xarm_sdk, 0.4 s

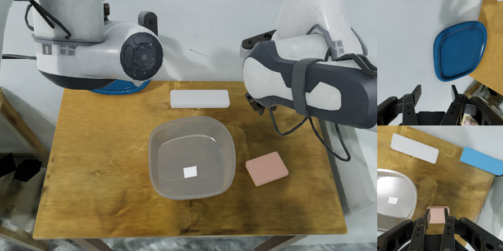R 416 -230 204, 3 -6 -100, 37 -93 6, 32. L 557 179 295, 70 38 -61, -65 -2 -76, 64. Camera 4 6 852, 49 -6 -87, -3 -100 5
right.set_servo_cartesian([415.6, -229.9, 203.7, 176.3, -0.4, 21.5])
right.set_gripper_position(307)
left.set_servo_cartesian([557.0, 179.2, 295.5, -128.7, 13.3, -72.0])
left.set_gripper_position(622)

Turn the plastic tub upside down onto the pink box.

right.set_servo_cartesian([411.2, -188.9, 156.6, 195.8, -0.1, 19.2])
right.set_gripper_position(406)
left.set_gripper_position(620)
